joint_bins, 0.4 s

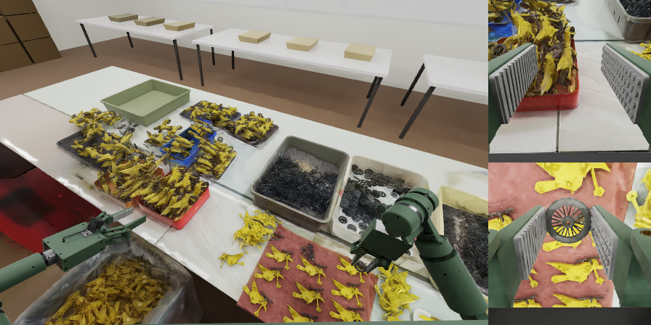R joints 119 -83 64 104 22 -126 -116, 392 -398 124, 0 -1 -100, -52 -86 0, 37. L joints -52 -52 103 -142 -9 28 -11, 500 335 249, 78 -47 -41, -52 -85 0, 51. Torso joints 246. Base. Camera 112 1 834, 74 -2 -67, -1 -100 1

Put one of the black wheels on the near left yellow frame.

111 87 93 131 95 128 161 98 128 128 128 128 128 128 128 157 128 128 128 128
